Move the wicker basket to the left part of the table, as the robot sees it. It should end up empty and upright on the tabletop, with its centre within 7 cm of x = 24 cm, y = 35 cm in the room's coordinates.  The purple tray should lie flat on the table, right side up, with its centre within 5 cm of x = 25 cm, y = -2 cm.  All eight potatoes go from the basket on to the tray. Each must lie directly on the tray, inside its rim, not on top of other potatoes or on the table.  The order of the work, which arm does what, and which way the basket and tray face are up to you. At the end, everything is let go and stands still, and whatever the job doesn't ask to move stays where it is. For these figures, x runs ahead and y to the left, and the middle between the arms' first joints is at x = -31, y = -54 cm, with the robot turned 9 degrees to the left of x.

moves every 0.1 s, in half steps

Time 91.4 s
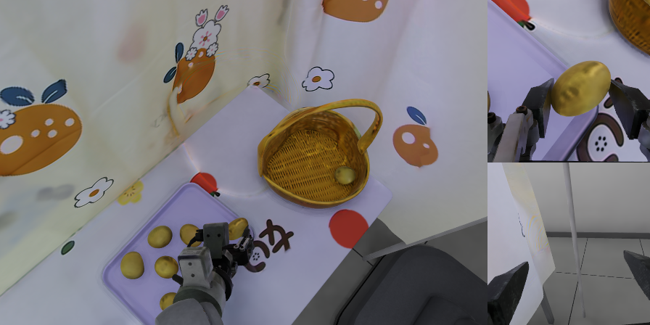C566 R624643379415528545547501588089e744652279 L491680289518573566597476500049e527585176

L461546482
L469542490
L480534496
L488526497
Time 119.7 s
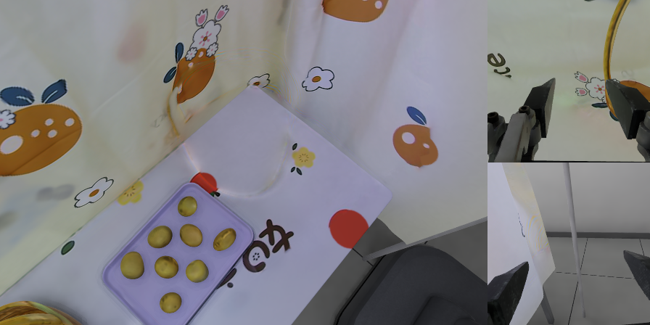C566 R624643379415528545547501588089e744652279 L401610211414501551494599488047e550591141

done
